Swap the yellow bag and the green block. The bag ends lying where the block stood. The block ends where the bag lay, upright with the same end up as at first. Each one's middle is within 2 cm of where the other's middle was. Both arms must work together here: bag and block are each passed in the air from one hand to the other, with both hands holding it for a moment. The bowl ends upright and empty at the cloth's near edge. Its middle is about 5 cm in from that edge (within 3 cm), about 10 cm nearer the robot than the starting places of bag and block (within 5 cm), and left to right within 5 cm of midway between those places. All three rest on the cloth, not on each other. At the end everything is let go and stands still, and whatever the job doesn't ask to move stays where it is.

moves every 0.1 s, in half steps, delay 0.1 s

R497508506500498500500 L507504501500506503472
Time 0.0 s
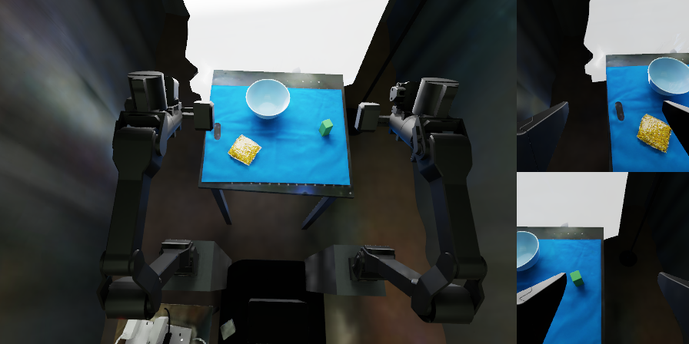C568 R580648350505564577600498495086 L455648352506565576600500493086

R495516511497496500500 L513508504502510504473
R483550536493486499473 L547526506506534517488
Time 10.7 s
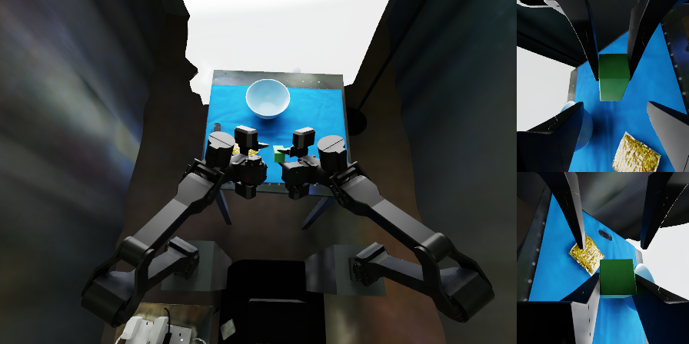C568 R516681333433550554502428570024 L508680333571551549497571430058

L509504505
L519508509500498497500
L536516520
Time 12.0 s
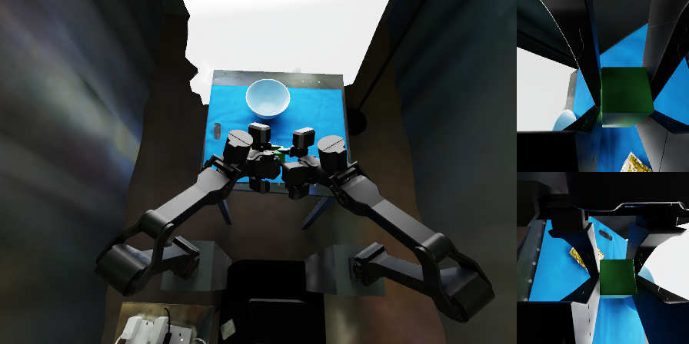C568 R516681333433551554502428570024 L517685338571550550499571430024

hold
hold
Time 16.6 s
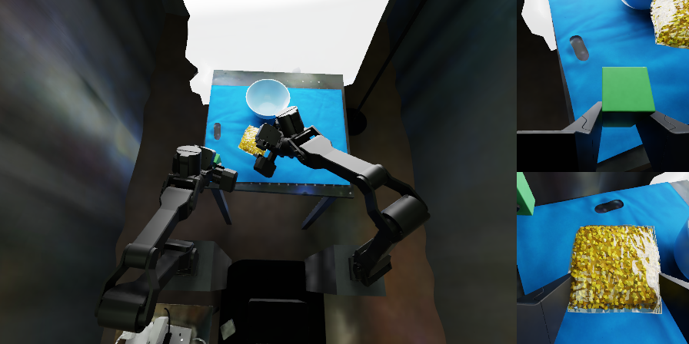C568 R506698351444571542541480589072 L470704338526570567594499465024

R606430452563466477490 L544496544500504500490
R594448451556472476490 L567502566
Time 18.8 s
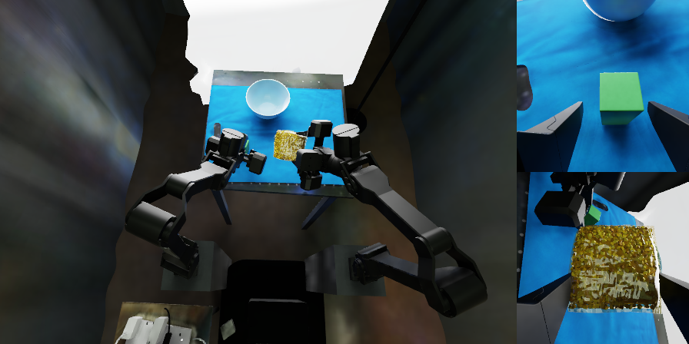C568 R528683341442557558511436576072 L490710353527570566592500462059

L496436463504516507500
L516440466516542518527
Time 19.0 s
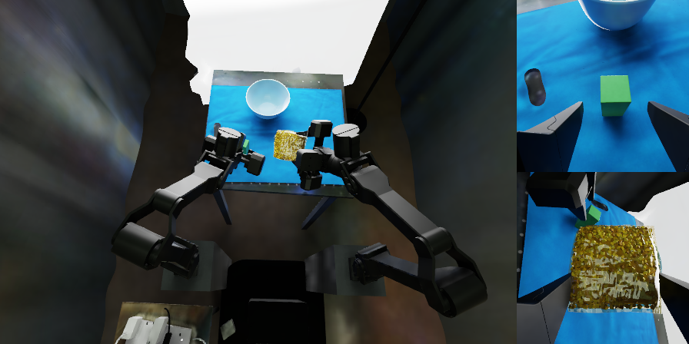C568 R528683341442557558511436576072 L490703350529570565590503457059

L533444468523562528527
L541440462533576535515
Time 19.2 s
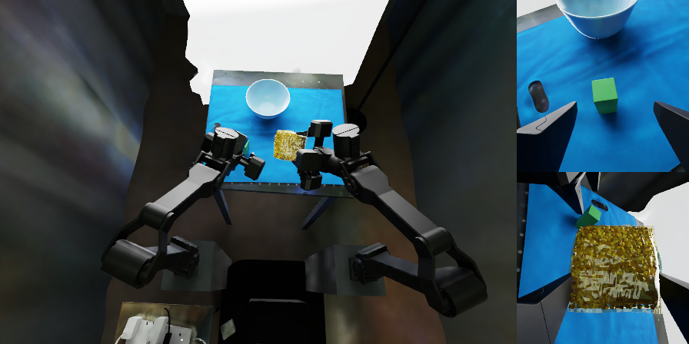C568 R528683341442557558511436576072 L492699348534569564583510445080

L543434458541582536500
R491500495503496500490 L541432451546584536500
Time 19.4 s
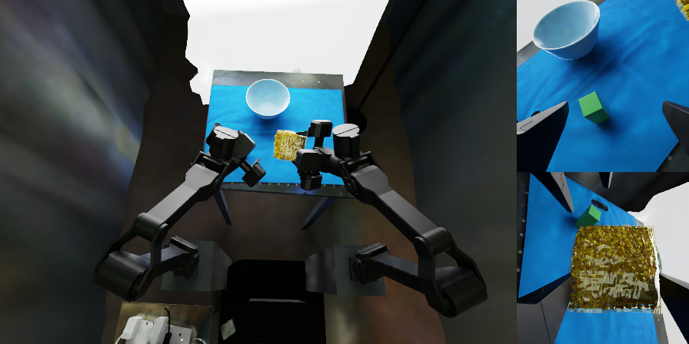C568 R528683341442557558511436576072 L497691343546565560557531424086

R483498489506494500490 L540432447550584534500
R465500475513488498490 L531440450550572528500
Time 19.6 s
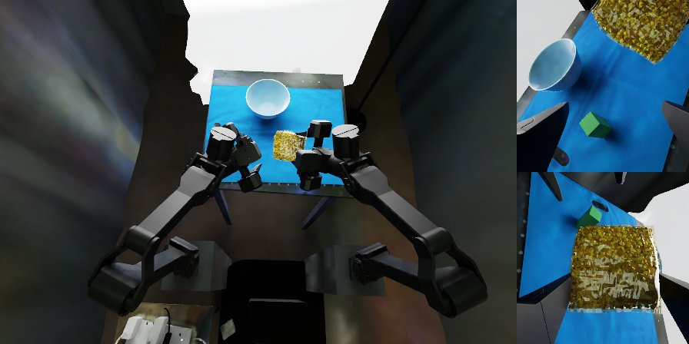C568 R527684340441557557510435575072 L500686339554562557535545418086

R452498466520484497490 L527448451547562523500
R465500475513488498490 L516468468529538513500
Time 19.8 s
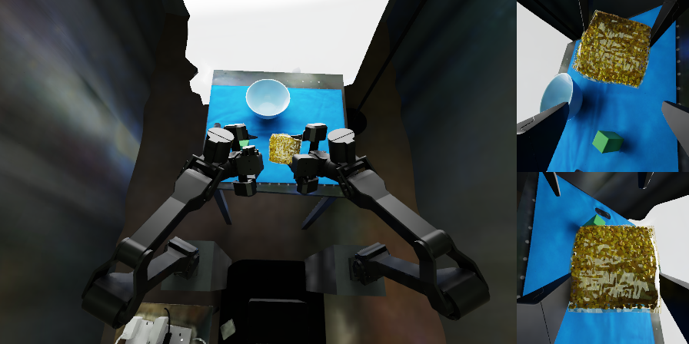C568 R522684336438554557505430571072 L504679333564557552505564423086

R488498492506496500490 L508482483516520507500
L503492494506506503500
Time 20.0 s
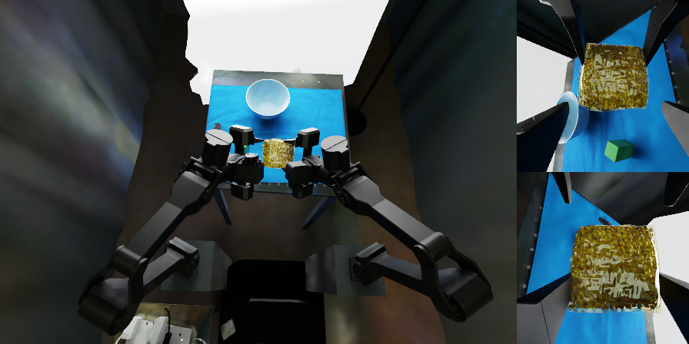C568 R520683335437553557503428569072 L505677331567556549498568427086

L501496499
hold
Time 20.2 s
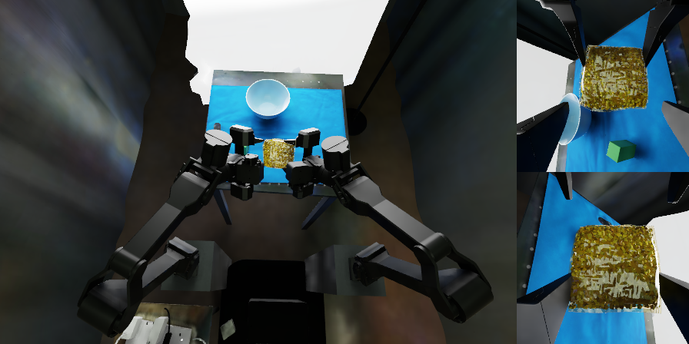C568 R520683335437552557503428569072 L505677331567556549497569427086

hold
hold
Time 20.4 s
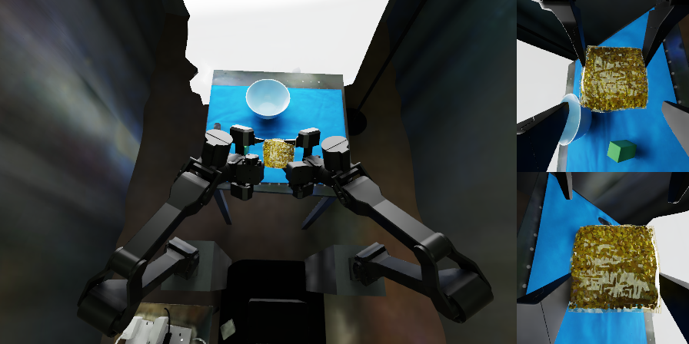C568 R520683335437552557503428569072 L505677331567556549496569427086

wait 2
L503504503503500500500
L506506506
L519516512506500500500
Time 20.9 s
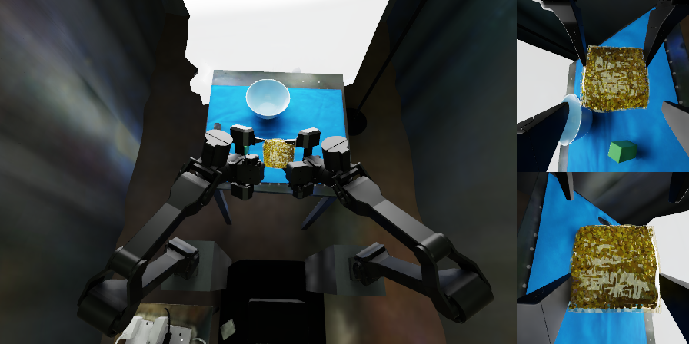C568 R520683335437552557503428569072 L505677331567555550496569428086

L532522519508500500500
L535526522506502500500
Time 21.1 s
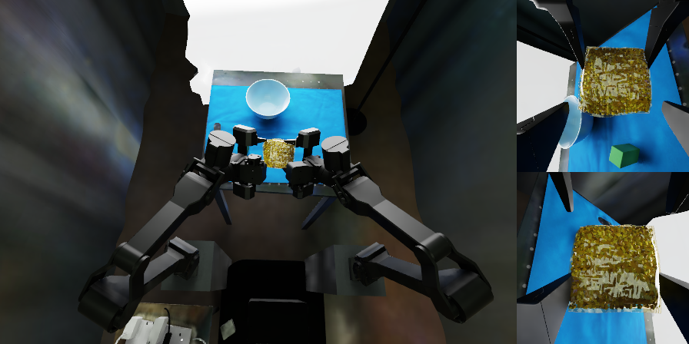C568 R520683335437552557503428569072 L508679333567554551496572430086

L532526522
L520518514
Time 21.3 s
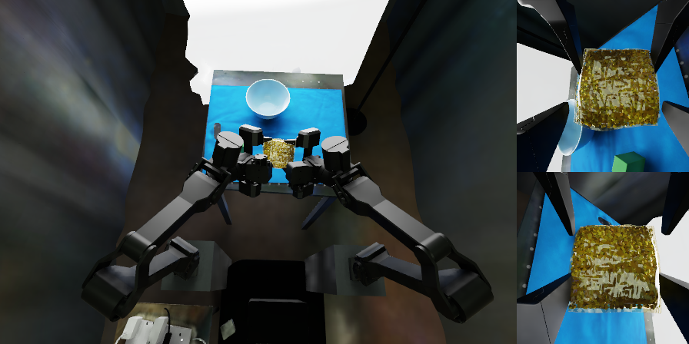C568 R520683335437552557503428569072 L511681335567553552496572431086

L510508507
L503502503
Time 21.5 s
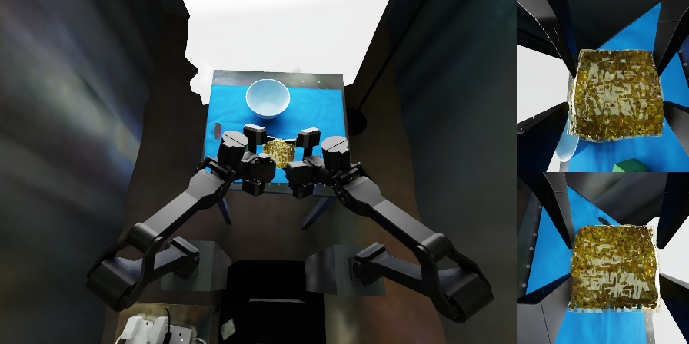C568 R520683335437552557503428569072 L513683336567554551496572431086

hold
L500500500500500500460
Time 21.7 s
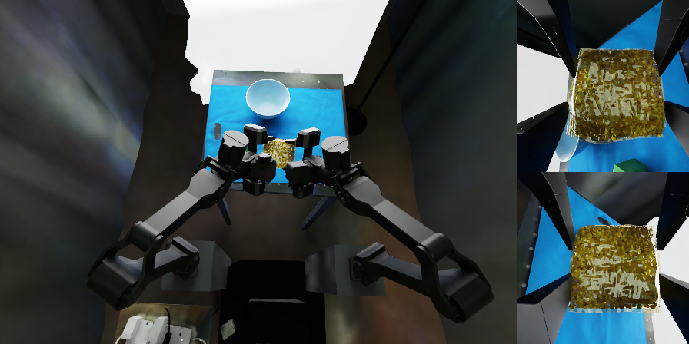C568 R520683335437552557503428569072 L513683336567554551496572431086

L500500500501500499460
L500500500501500499460
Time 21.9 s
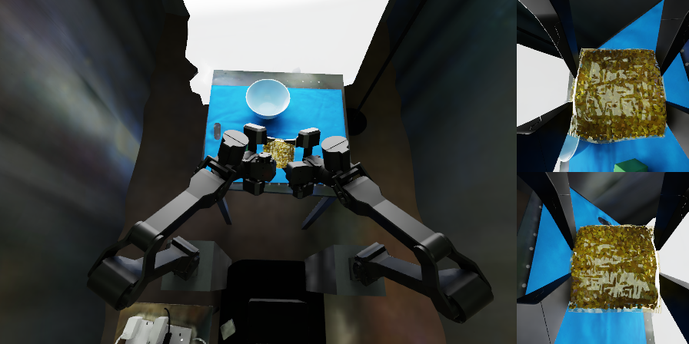C568 R520683335437552557503428569072 L513683336567553552496572431077

L500502500500500500460
L500502500499500501460
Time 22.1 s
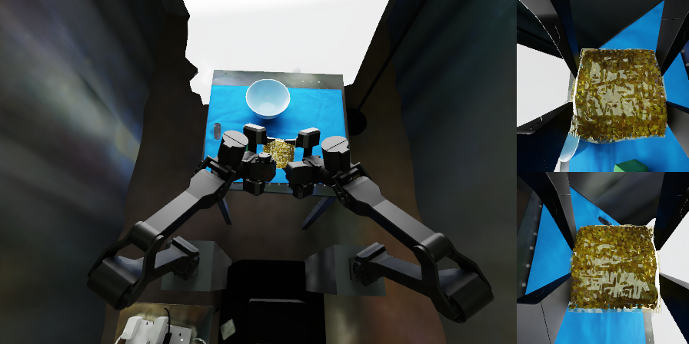C568 R520683335437552557502428569072 L513683336567553552496572431077

hold
hold
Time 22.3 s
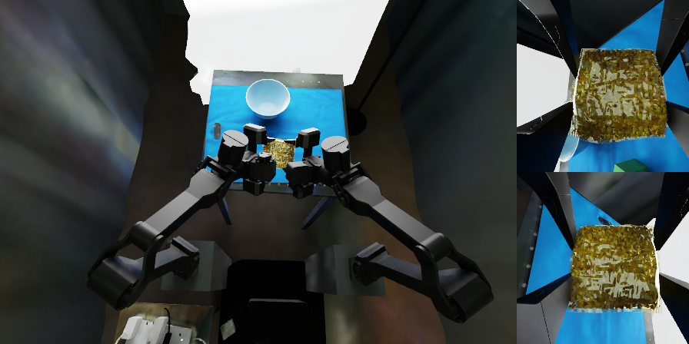C568 R520683335437552557503428569072 L513683336567553552496572431077

hold
R500500500500500500515
